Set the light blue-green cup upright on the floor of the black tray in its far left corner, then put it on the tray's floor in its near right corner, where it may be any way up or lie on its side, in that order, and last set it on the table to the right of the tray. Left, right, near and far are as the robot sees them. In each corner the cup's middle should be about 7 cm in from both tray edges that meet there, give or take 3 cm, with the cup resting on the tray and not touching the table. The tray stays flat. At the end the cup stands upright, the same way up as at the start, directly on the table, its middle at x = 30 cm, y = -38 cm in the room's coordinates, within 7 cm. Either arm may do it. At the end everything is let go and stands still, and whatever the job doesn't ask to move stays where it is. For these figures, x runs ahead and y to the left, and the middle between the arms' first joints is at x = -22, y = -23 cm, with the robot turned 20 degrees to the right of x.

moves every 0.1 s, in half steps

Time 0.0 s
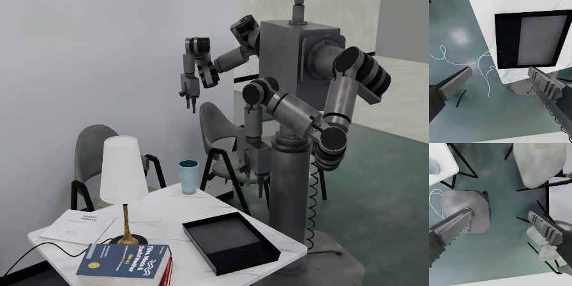C520 R473663802503600500464501593078e487619855 L530664587504600500463502593078e581617566

L491504518500504504500
L484508532501508509500
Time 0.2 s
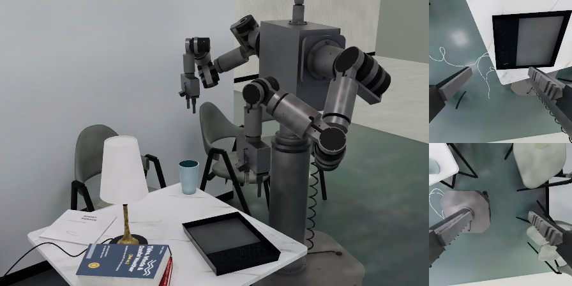C520 R473663802503600500464501593078e487619855 L529664590501600500465500594078e580617567

L474512559503514514500e496496499
L465516577504518518500e492496499
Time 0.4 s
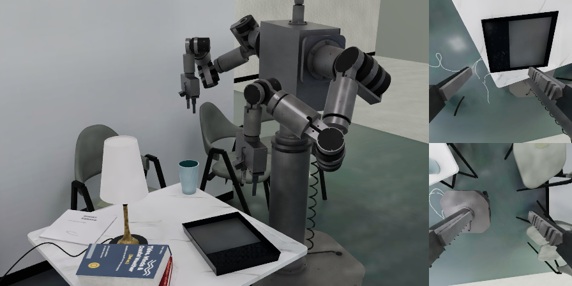C520 R473663802503600500464501593078e487619855 L526666598495600502471497596078e579618567

L459518587504522523492
L455522599504522525492
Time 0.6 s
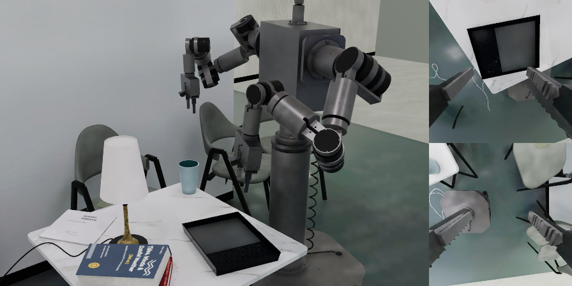C520 R473663802503600500464501593078e487619855 L521667608486599505479493598072e578620570

L454522602504522525494
L454522602506524525495
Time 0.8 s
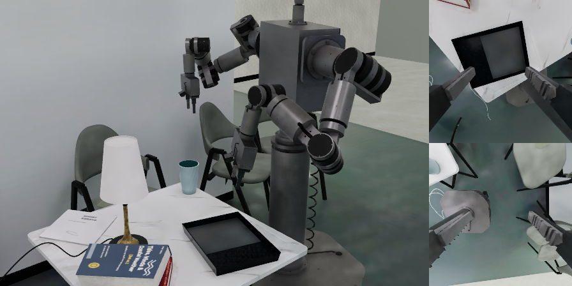C520 R473663802503600500464501593078e487619855 L517669616480598507485490598070e576624573

L454522600506524525494
L454522600506524525495
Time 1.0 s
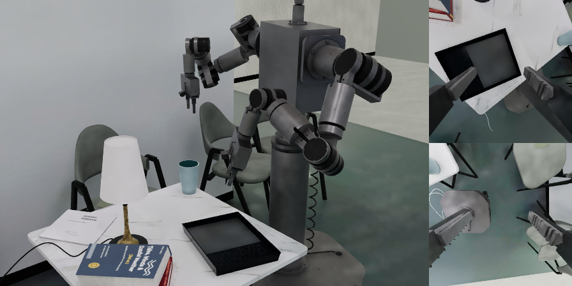C520 R473663802503600500464501593078e487619855 L511672630469594513498486599065e575630580

L452520602506524525494e501568579
L453522600504522525495e505572589
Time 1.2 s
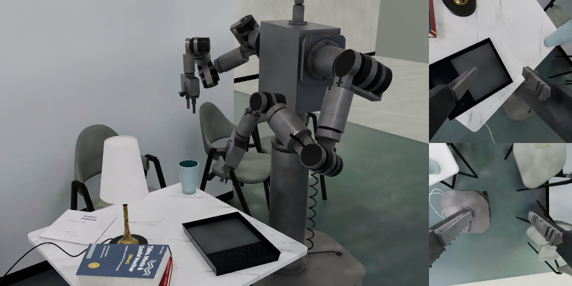C520 R473663802503600500464501593078e487619855 L506674642462590518510484598062e574636588

L456522603506520525494
L456520603506522525495
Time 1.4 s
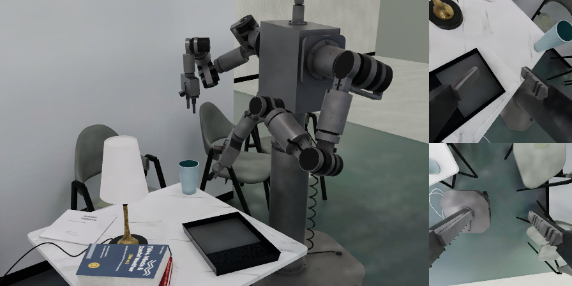C520 R473663802503600500464501593078e487619855 L501676653454586524519483597058e575642595

L454522600504522525494e514544573
L454522600504524525495e519544582
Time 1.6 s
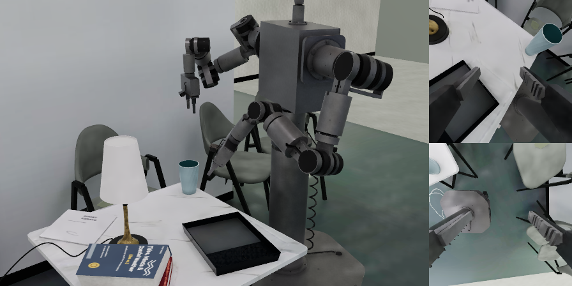C520 R473663802503600500464501593078e487619855 L496678665449581530530484594054e576646602

L456522603506522524494
L454522602506522525495
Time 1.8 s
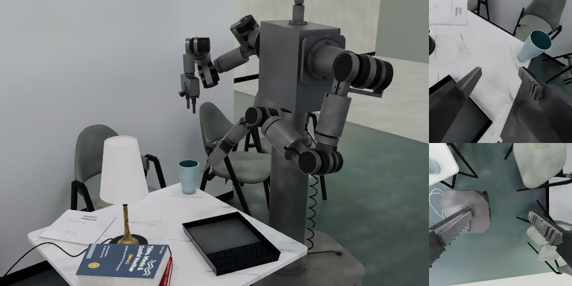C520 R473663802503600500464501593078e487619855 L492679673445576534536484592051e577648608

L456522603506524525494e511522568
L456520601506522525495e512520577
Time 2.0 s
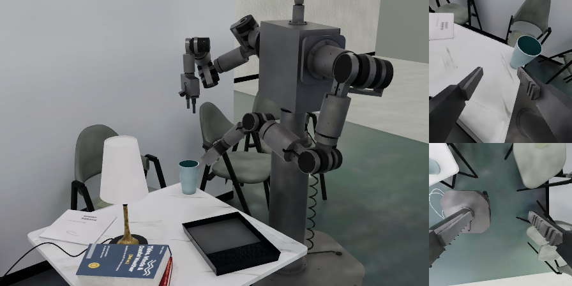C520 R473663802503600500464501593078e487619855 L486682687441568543548487587047e578650616

L459520594504518523495
L459518587503520520500
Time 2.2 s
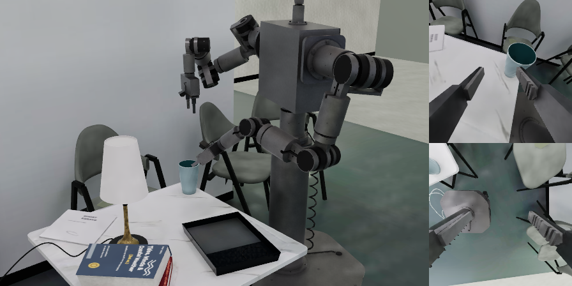C520 R473663802503600500464501593078e487619855 L482684697439562549555489583044e577651622

L469514565503516516500
L479510546501510513500e504504546
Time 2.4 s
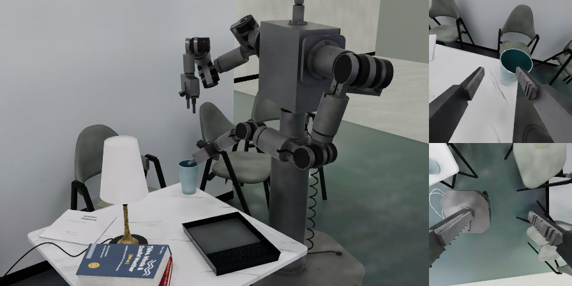C520 R473663802503600500464501593078e487619855 L479685704438558553560492579044e576650625

L489508519500504506500e512506536
L499504504
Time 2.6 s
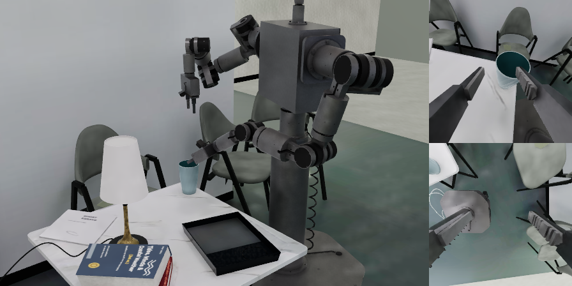C520 R473663802503600500464501593078e487619855 L478686706438557554561492579044e577651629

hold
L500504496
L500504496
L501504496
hold
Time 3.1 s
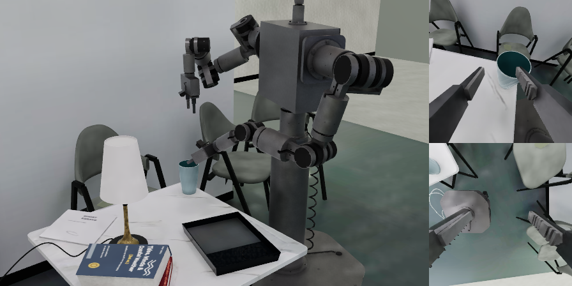C520 R473663802503600500464501593078e487619855 L478686706438557554561492579044e577651629

hold
hold
L486514510
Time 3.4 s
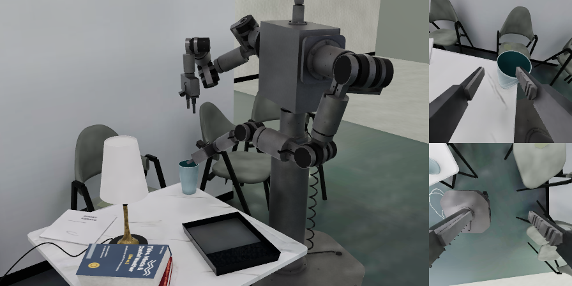C520 R473663802503600500464501593078e487619855 L478687706438557554561492579044e577651629

L473526520
L459538532
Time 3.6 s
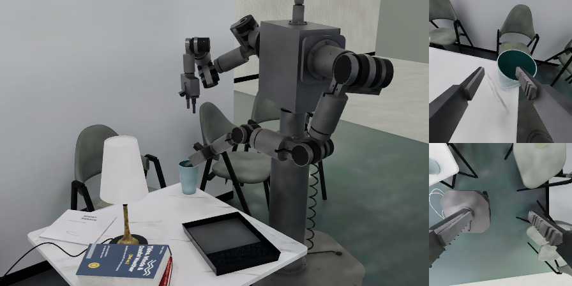C520 R473663802503600500464501593078e487619855 L474691708438558553561492579044e574649633

L450550537
L458540533
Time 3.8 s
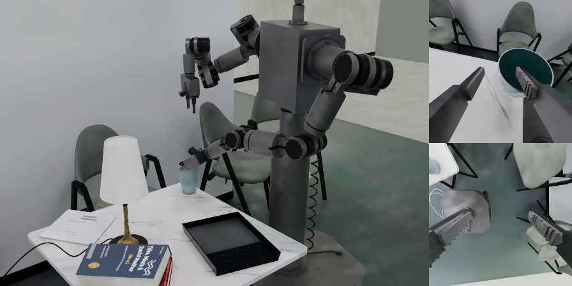C520 R473663802503600500464501593078e487619855 L469696712438558553561492579044e570646637

L467530526
L473520520
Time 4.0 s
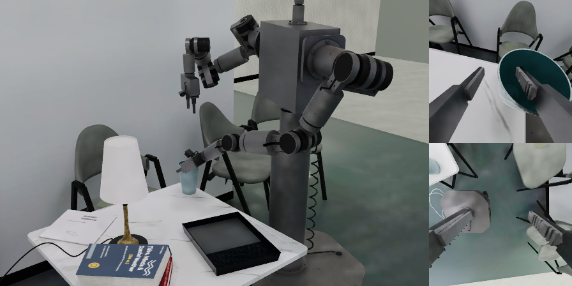C520 R473663802503600500464501593078e487619855 L466699714438557553560491580044e565642639

L479512511
L489506507
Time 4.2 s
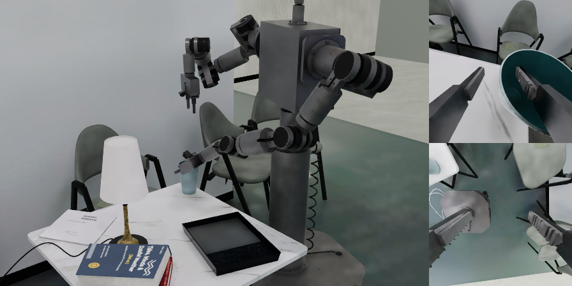C520 R473663802503600500464501593078e487619855 L464700715438557553560491580044e560638638

L497500503
hold
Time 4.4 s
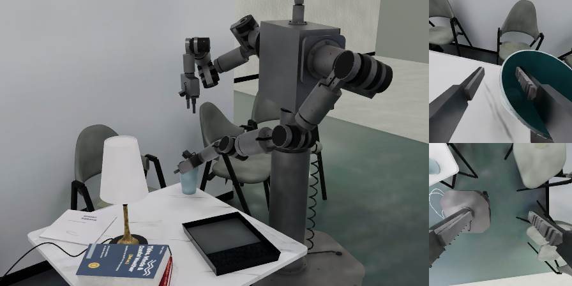C520 R473663802503600500464501593078e487619855 L464700716438557553561492579044e559637638

hold
hold
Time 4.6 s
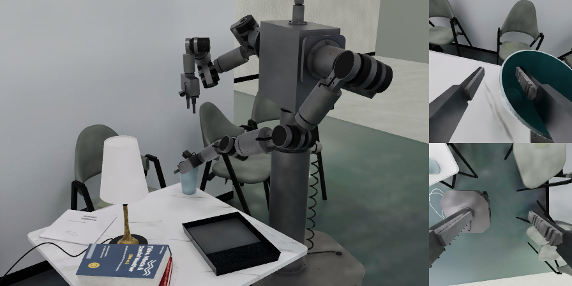C520 R473663802503600500464501593078e487619855 L464700716438557553561492579044e559637638

L500500500500500500460
L500500500500500500460
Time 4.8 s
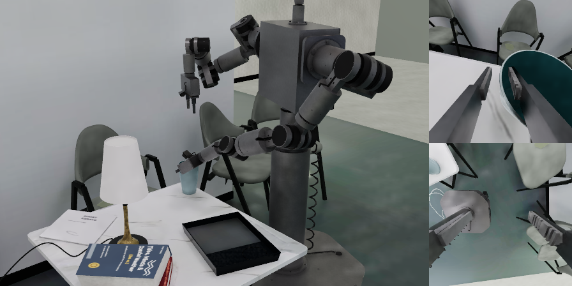C520 R473663802503600500464501593078e487619855 L464700716438557553561492579016e559637638

L500500500500500500478
L500500500500500500493
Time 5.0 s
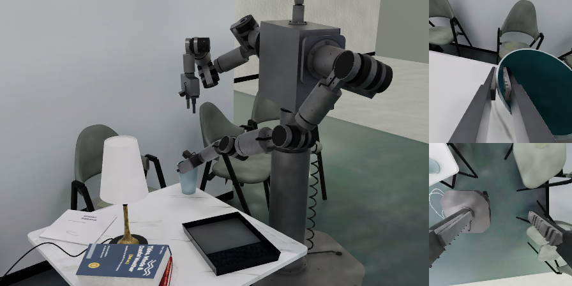C520 R473663802503600500464501593078e487619855 L464700716438557553561492579008e559637638

L500500500500500500493
L500500500500500500493
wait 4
L501478498
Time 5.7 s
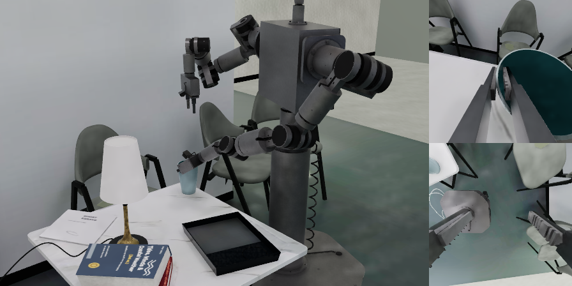C520 R473663802503600500464501593078e487619855 L464700716438557553561493579008e559637638

L501458498
L507440475
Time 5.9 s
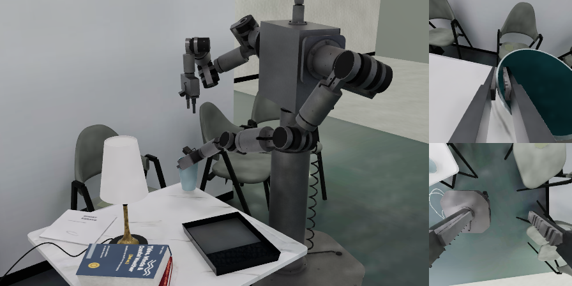C520 R473663802503600500464501593078e487619855 L465694715438557554561493579008e560638634

L513428454
L525458415
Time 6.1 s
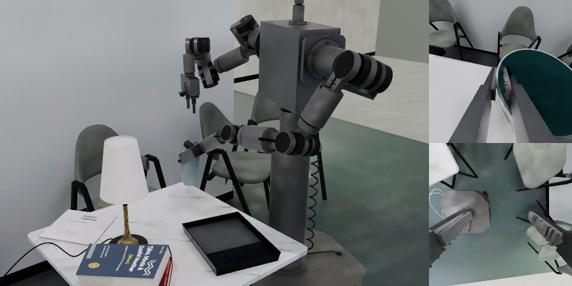C520 R473663802503600500464501593078e487619855 L467687709438557554561493579008e562640626

L532484390
L534502378e551524402
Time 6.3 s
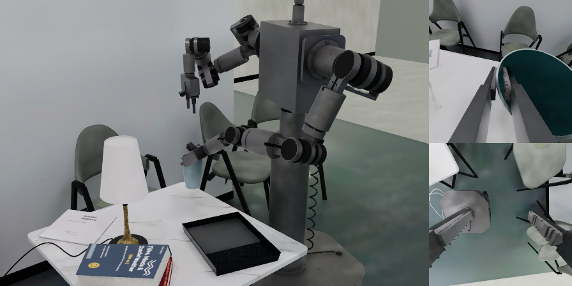C520 R473663802503600500464501593078e487619855 L470686697438557553561493579008e566642615

L535504381e558520411
L537506382
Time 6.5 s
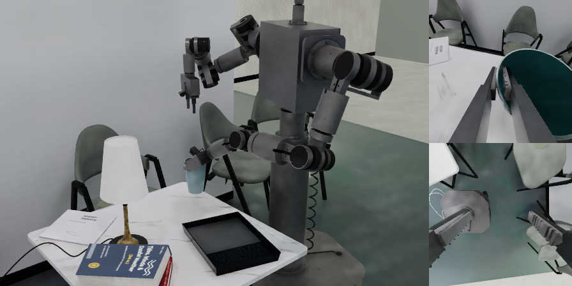C520 R473663802503600500464501593078e487619855 L474686684438557554561493579008e572643605

L535502381
L535502381
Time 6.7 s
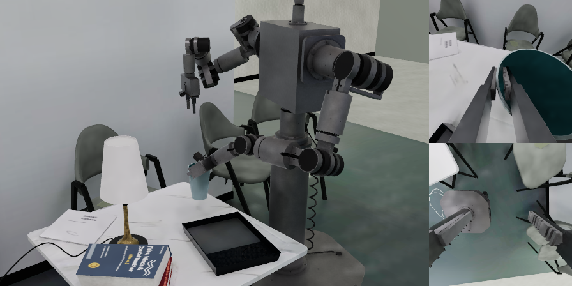C520 R473663802503600500464501593078e487619855 L478687672438558554561492579008e577642594

L533502380e559486420
L533500382e560482428
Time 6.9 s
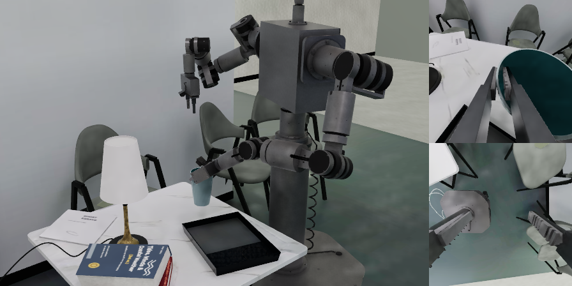C520 R473663802503600500464501593078e487619855 L481686659438557553561493579008e582639585

L538502386
L535502381
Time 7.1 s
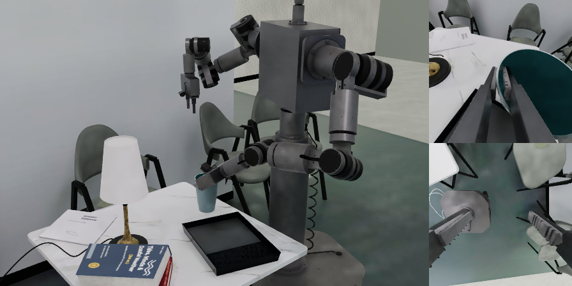C520 R473663802503600500464501593078e487619855 L485687647438557553561492579008e587634576

L533500380
L533500380e535428428
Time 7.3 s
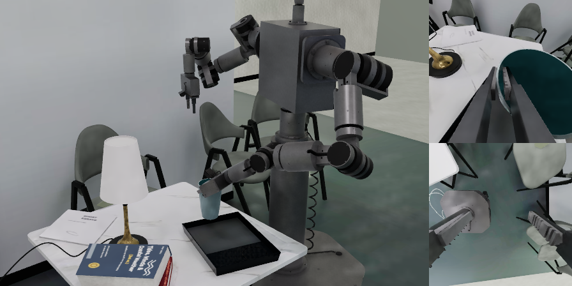C520 R473663802503600500464501593078e487619855 L489687634438557553561493579008e591626567

L533500380e531426439
L535500383
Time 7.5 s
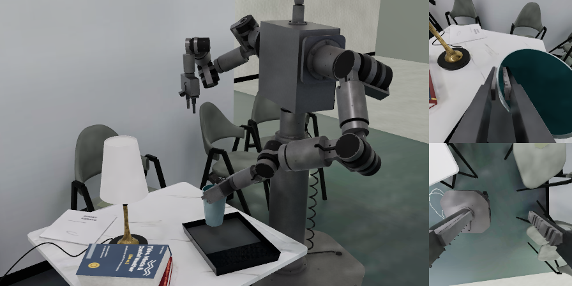C520 R473663802503600500464501593078e487619855 L492687622438557553562494578008e594620562

L532496378
L535496381e565516498
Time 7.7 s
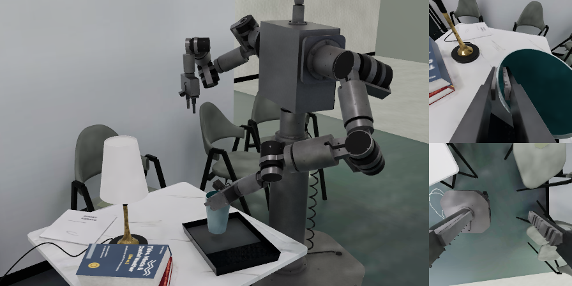C520 R473663802503600500464501593078e487619855 L495686609437557553561494579008e600618559

L538502386e554520505
L535508400
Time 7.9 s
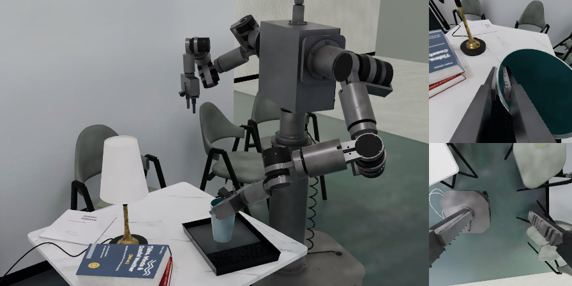C520 R473663802503600500464501593078e487619855 L499687597438558553561494579008e605620560

L528510412
L517522447
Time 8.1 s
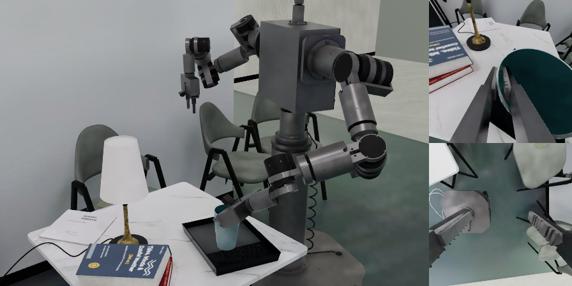C520 R473663802503600500464501593078e487619855 L502688588437558553561493579008e606621561

L506528477
L502518494
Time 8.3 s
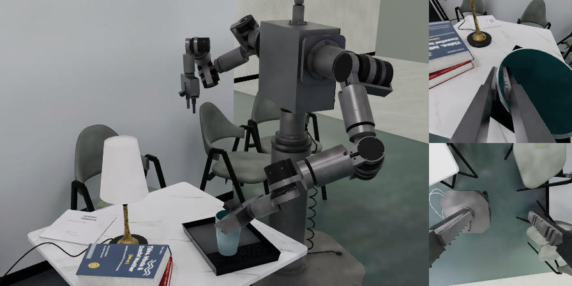C520 R473663802503600500464501593078e487619855 L503692586438558553561493579008e605622562

L500504500
hold
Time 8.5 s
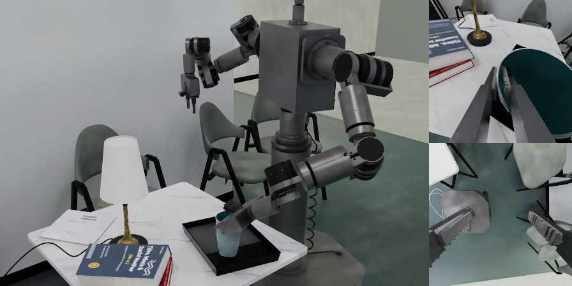C520 R473663802503600500464501593078e487619855 L503692586438558553560492579008e605623562

hold
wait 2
L503516497
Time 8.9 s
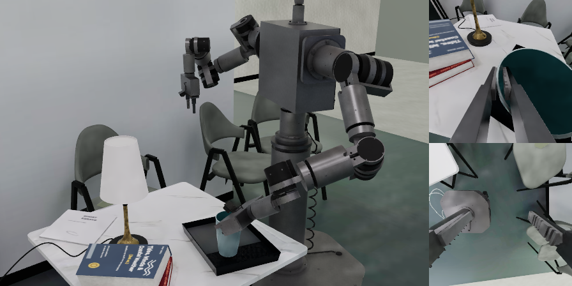C520 R473663802503600500464501593078e487619855 L503692586438558553560493579008e605623562

L504530495
L503528497
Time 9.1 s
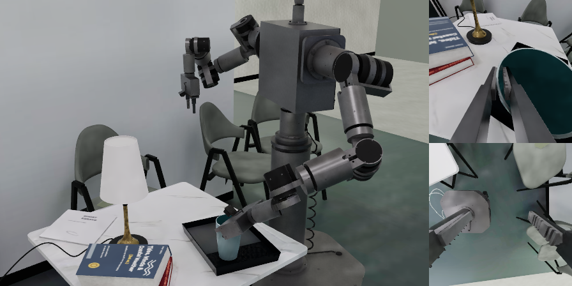C520 R473663802503600500464501593078e487619855 L503695586438558553561493579008e604624563

L503522499
L501512498
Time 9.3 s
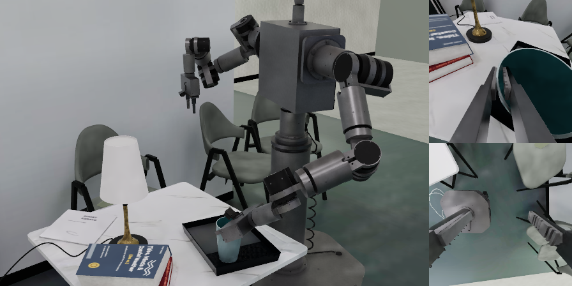C520 R473663802503600500464501593078e487619855 L503697586437557553560493579008e604626564

hold
hold
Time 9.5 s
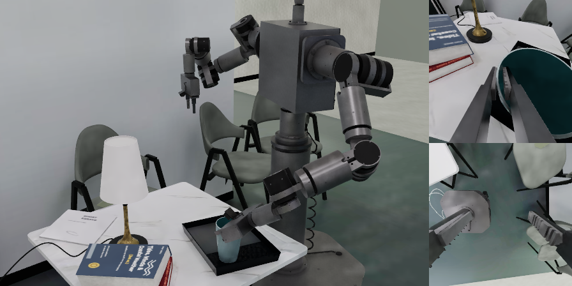C520 R473663802503600500464501593078e487619855 L503697585437557553560492579008e604626565

hold
L502500501500500500533
